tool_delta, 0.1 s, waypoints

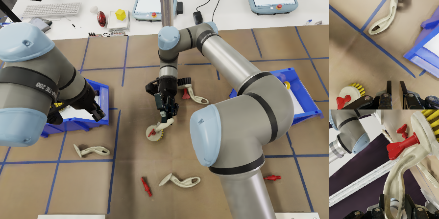R -23 557 203, -4 5 -100, 52 85 2, 31. L -245 487 209, 0 100 1, -65 -1 76, 14. Camera 687, -5 91 41, 100 6 0

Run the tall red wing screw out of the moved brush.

R501504502502498499469 L467437504500500572501
